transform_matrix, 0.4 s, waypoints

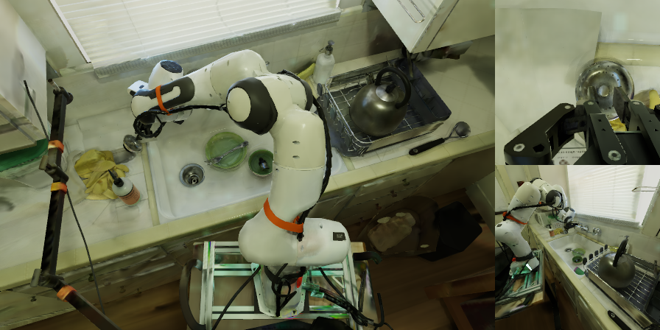R 461 513 71, -16 52 -84, -95 -32 -1, 24. Camera -174 107 1075, 45 0 -89, 0 -100 0
matrix: 0.272 -0.948 -0.164 0.461 -0.795 -0.317 0.517 0.513 -0.543 -0.011 -0.840 0.071; gripper: 0.024

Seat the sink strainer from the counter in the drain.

matrix: 0.311 -0.931 -0.190 0.445 -0.791 -0.364 0.492 0.537 -0.527 -0.003 -0.850 0.037; gripper: 0.025
